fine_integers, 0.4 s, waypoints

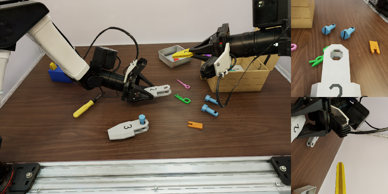R 246 -122 208, 43 84 -34, 7 35 94, 10. L 269 2 51, -15 -95 -28, -99 14 5, 49. Camera -215 10 454, 75 1 -66, -1 -100 -3
24607,-12199,20798,4357,22924,15691,964,26877,181,5090,13197,-14615,9278,4907

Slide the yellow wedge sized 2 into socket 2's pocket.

19612,-16942,16063,5081,24314,12728,0,25653,-2958,8596,10318,-13208,10342,540
